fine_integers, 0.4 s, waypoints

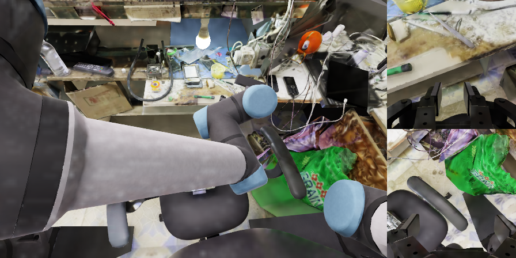R 325 -474 314, -3 -1 -100, -64 -76 2, 85. L 462 -157 56, 61 -8 -79, -31 -94 -15, 27. Camera 53 38 561, 51 -5 -86, -5 -100 3
32526,-47355,31436,29358,-10729,-438,8495,46189,-15670,5558,-28879,5381,-10032,2680

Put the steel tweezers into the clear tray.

32531,-47357,31444,29358,-10728,-434,8497,46863,-16192,7720,-28972,4514,-10479,2678
